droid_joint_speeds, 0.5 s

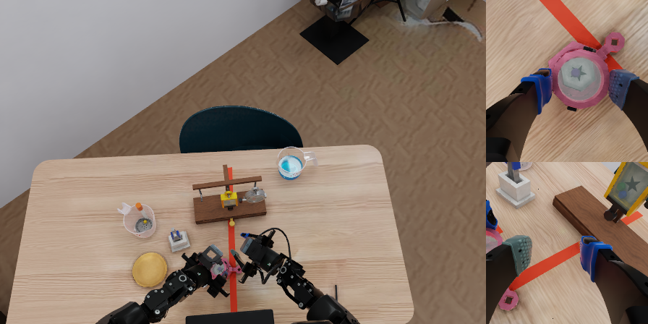R joints 14 31 -43 73 7 13 17, 298 -22 104, 61 68 -41, 78 -59 20, 45. L joints -22 -36 64 88 -37 4 28, 245 47 60, 40 -41 -82, -70 -71 1, 52. Camera -29 -26 1299, 44 -2 -90, -6 -100 -1

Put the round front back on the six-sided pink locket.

[0.32, 0.08, -0.26, -0.29, -0.11, 0.68, 0.15, 0.60, 0.00, -0.01, 0.00, 0.01, 0.00, 0.00, 0.00, 0.88]
